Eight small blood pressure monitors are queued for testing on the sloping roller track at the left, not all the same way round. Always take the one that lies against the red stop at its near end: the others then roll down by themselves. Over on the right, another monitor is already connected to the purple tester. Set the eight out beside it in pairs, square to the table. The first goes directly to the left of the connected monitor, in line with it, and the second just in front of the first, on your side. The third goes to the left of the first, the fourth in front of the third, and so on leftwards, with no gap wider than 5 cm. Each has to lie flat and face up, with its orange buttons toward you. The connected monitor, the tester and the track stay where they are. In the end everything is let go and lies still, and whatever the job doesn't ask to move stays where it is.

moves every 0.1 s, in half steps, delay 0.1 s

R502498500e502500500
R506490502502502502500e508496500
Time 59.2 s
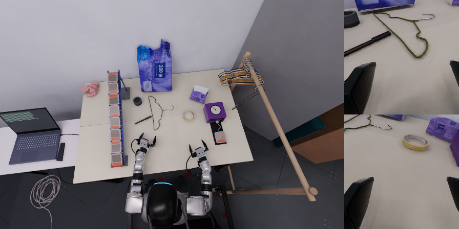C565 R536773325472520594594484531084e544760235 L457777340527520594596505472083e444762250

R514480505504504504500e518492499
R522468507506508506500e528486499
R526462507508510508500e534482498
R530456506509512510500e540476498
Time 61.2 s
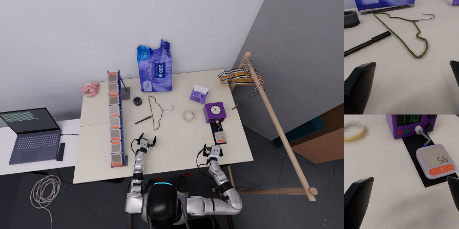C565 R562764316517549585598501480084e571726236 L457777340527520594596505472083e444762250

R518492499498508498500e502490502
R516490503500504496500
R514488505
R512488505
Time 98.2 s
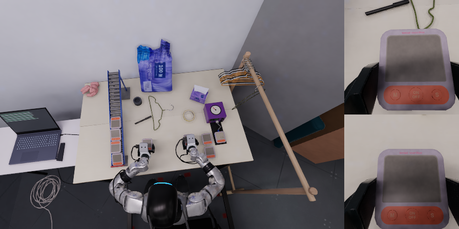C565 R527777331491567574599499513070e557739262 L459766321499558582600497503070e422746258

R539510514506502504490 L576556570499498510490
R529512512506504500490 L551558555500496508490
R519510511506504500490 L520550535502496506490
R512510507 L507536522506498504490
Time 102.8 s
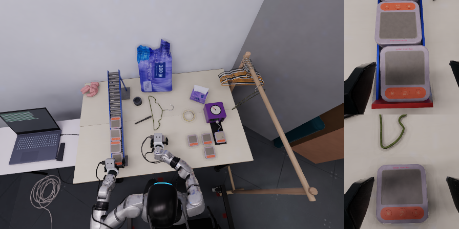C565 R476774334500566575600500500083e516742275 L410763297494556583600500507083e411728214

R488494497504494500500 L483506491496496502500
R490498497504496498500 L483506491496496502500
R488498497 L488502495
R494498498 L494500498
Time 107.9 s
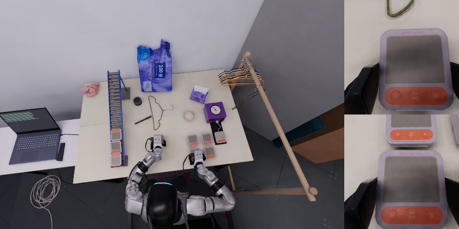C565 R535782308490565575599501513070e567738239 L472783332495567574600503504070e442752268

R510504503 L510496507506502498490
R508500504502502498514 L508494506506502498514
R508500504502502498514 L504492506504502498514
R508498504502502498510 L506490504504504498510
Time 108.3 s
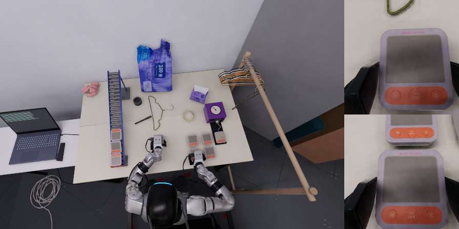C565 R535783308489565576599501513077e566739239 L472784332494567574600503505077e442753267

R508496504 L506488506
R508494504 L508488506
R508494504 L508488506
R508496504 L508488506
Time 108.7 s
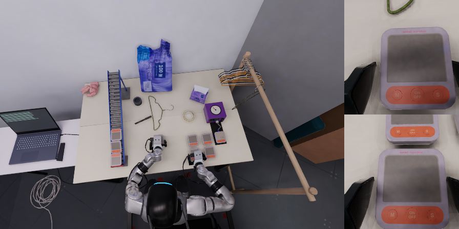C565 R535783309489565576599501513083e566739239 L472784332495567574600503504083e442753267

R508496504 L506490506
R506498502 L506492504
R504500500 L504494504
L502496502
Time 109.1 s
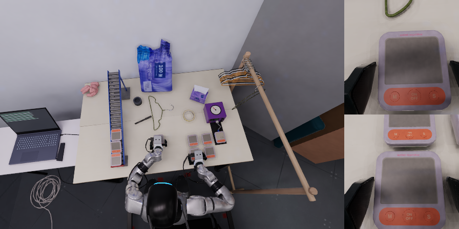C565 R535783309490564576599501512083e566739239 L472783332496566575600502503083e442753267

hold
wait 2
R500484500 L500482500
R500468500 L500464500
R490452501 L489446491
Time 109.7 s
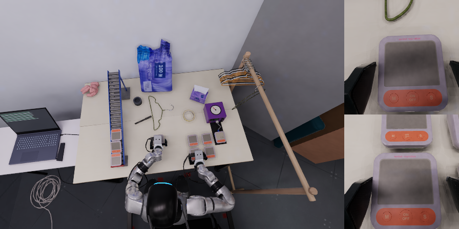C565 R536781309491564577599499512083e567738239 L473781333496565576600502503083e441752267

R480442505 L479438483
R447452517498500502500 L446446455498498498500
R419470524 L418456430
R386494532494502500500 L393466410502498498500
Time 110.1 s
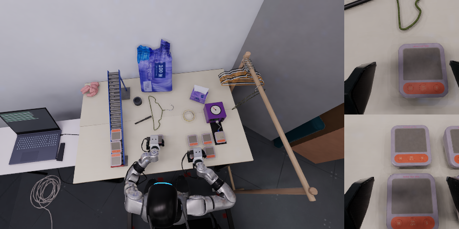C565 R528770314491561579599500511083e564738247 L463771326494566575600503505083e433751262

R374514535492504498500 L391464404506500498500
R366522539492504496500 L387462404520500499500
R372522541494506492500 L387458408532500498500
R372518545496506492500 L376454425544496500500
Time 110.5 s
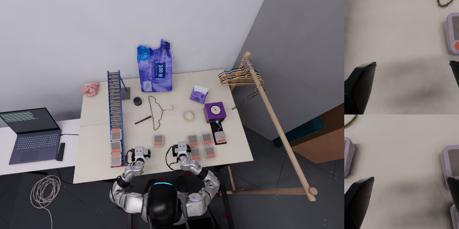C565 R507771320492563577600503508083e549746261 L444770309494564576600502506083e419748243

R370514549498506492500 L367444441550496503500
R380512548500506492500 L356450468545496510500
R386512546500504494500 L351458484537498512500
R418510534 L377476493521498509500
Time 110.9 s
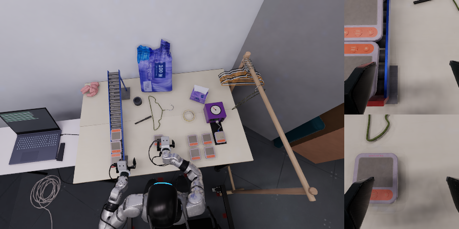C565 R483772329495564576600501505083e527746272 L423765297494546588600499508083e417738213

R441506525 L405492487506498506500
R473502513 L447498491
R480496505 L469502490498496504500
R486490501 L483504491496496504500
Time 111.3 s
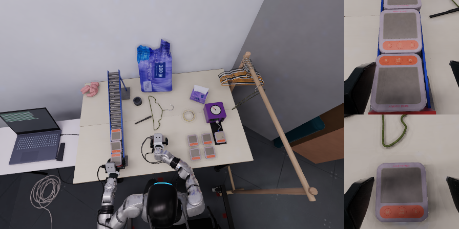C565 R475775333499566576600500502083e516742275 L410762297493539592600500507083e417735209

R484488499504496498500 L485504491496496504500
R484488499504494500500 L485506489496496504500
R484488499504494500500 L487506489496496502500
R486490499504494500500 L490504493
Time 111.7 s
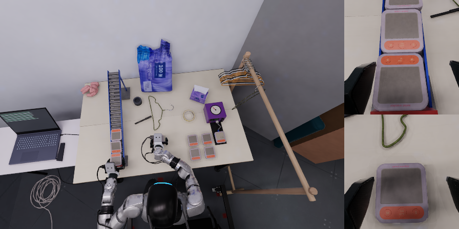C565 R475774333498565576600500502083e515742275 L409762297493540592600500508083e417735209

R492494498 L492502496
R494498498 L496504496
R496498500 L498504498
hold
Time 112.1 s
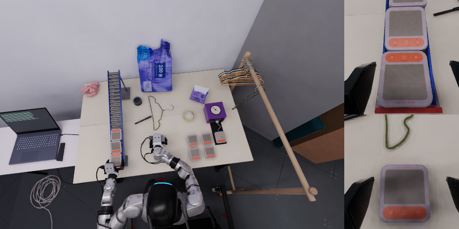C565 R474773333497564577600499504083e515742275 L408763296491540591600501509083e417735209

hold
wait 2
R496516498 L492514502
R490532497 L482526505
R494546496 L484540507
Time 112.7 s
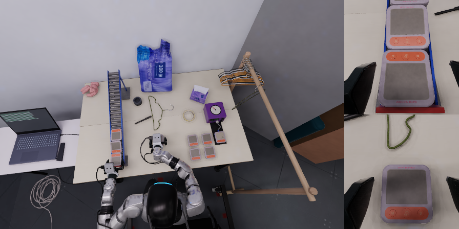C565 R472775333496564577600500505083e514742275 L407765296491540591600501510083e418736209

R500554498 L491546511
R504542500 L496538508
R504530500 L498528506
R504520500 L500516504
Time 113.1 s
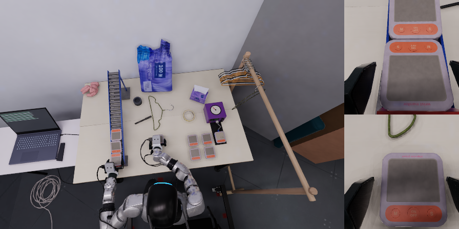C565 R472782333497564577600499505083e512743273 L405771298491541591599501510083e418739212

R502518498 L502512504
R502512498498502500475 L502506504500500502475
R502510496498502500475 L502502502500500502475
R502506496498500500486 L502500502500502500487
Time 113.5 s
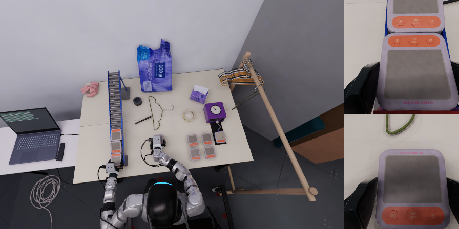C565 R472783333497564577600499504070e511744273 L405773298491541591600501510070e418740212

R502506496498500500489 L500500500500500500488
R502506496498500500489 L500500502500500500488
R502506496498500500489 L500498502500500500488
R502506496
R502506498
R502506498
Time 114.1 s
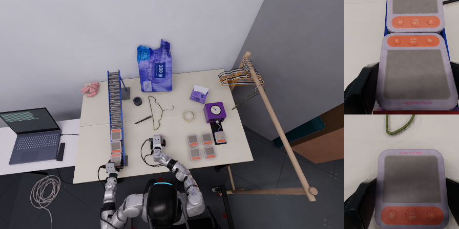C565 R472783333497563577600500504070e512744272 L405773298491541591600501510070e418740212

R502506498
R500506498
R500506498
R502494498 L500482498
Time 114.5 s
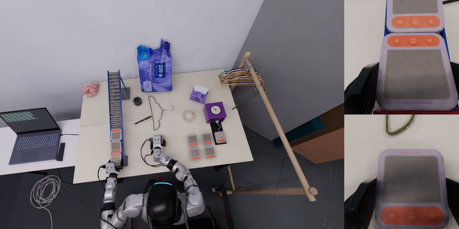C565 R472783333497563577600500504070e512744273 L405773298491541591600501510070e418739212

R502482498 L500464498
R514468497 L504432496
R526452501 L508414494
R554448501504496502490 L534426498
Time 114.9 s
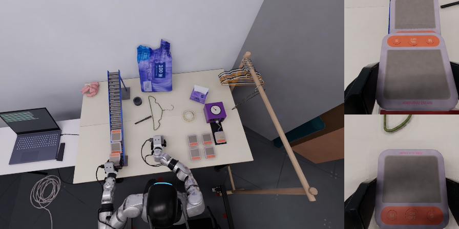C565 R474782332498565576600498504070e515744273 L405767297490542590599502510070e417736211

R574452496502492504490 L557444509504504500490
R596462495504490504490 L587472519504528498490
R600466493504488506490 L603490523502550498490
R594474495504490506490 L603506521500570498490
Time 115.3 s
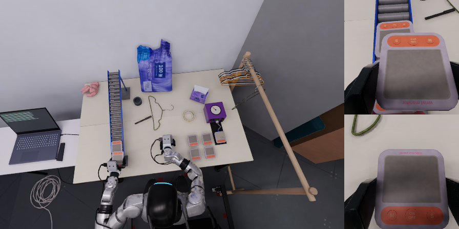C565 R491778331497566575600497507070e531746272 L416759298499542591600502501070e415732211

R584478498504492508490 L595510519502578500490
R558490501504494508490 L581518514498580502490
R546500506506498506490 L579524510492580504490
R521506509506500506490 L576528506488580509490
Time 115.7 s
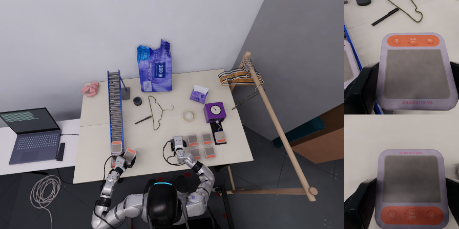C565 R506779329492567574599498512070e546745267 L433760302541543581589501454070e410731220

R517506515508504504490 L574532504485578511490
R509504516508504502490 L572536500485578513490
R507502514506502502490 L570542498483578515490
R505496514506502502490 L568546494485578519490
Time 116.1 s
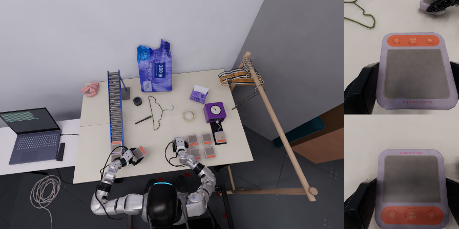C565 R508783328491566574599499513070e547746265 L449763306574551544550502414070e408731240

R505494514506502502490 L566550494485578523490
R505496512506504500490 L572558494487574523490
R505498510 L574562498491570525490
R504498508502504500514 L556568497495546518490
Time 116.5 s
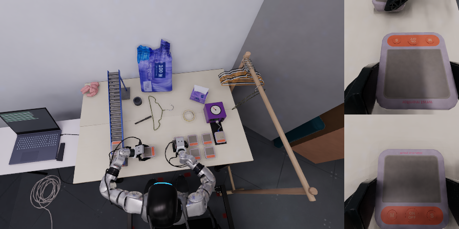C565 R508783329491565576599499513070e547747265 L464770307579561506506501400070e414736257

R504496506502502500514 L536566498497524514490
R504494506502502502510 L514554499498508506490
R502490508 L508534506502506502490
R504488508 L504518508
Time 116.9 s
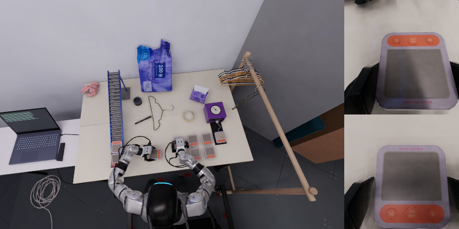C565 R508784329491566575599499513083e546747265 L468780306576565496497498400070e420740263

R505488510 L504512506
R502490508 L504504506
R502494506 L506502506
R502494504 L506498504504502498514
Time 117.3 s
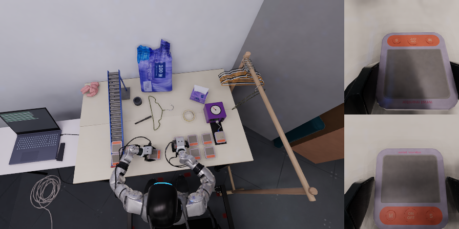C565 R508783329491565576599500512083e547747265 L468784306575566496496498400070e421741263

R502496502 L506496502504502498514
L504494502504502500510
L504492502
L504494504
